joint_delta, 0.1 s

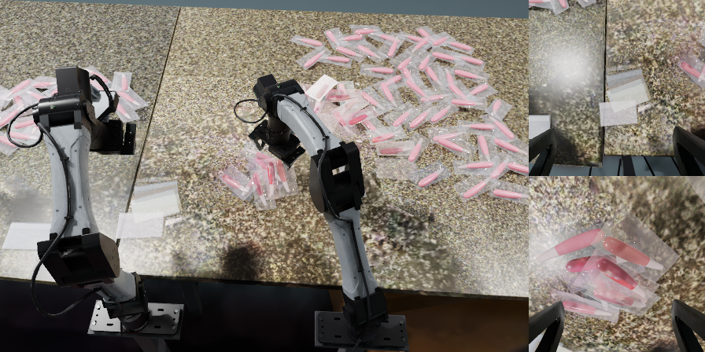R joints 27 132 126 -79 -1 65, 415 -44 113, 7 7 -100, -61 -79 -10, 90. L joints 14 78 98 -84 5 11, 278 312 305, 46 1 -89, 2 -100 0, 98. Camera -357 -56 1102, 58 3 -81, 5 -100 0

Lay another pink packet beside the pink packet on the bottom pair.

R517513537492510470501
